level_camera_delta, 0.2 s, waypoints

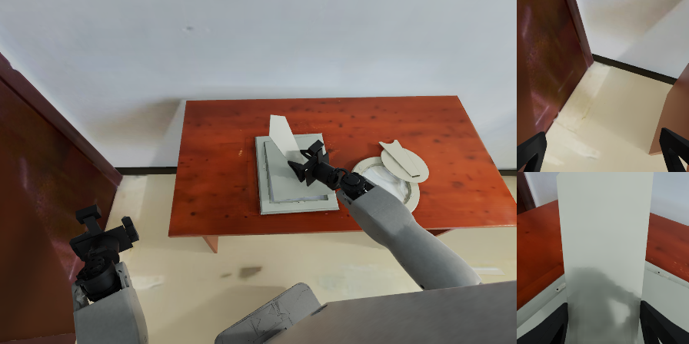R 133 715 440, -64 35 68, 73 0 68, 57. L -396 674 195, -43 60 67, 88 13 45, 89. Base. Head -30 63. Camera 823, 1 88 48, 100 -1 0

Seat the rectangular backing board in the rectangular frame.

R497504493499505498460 L500500500500500500500 B500500500
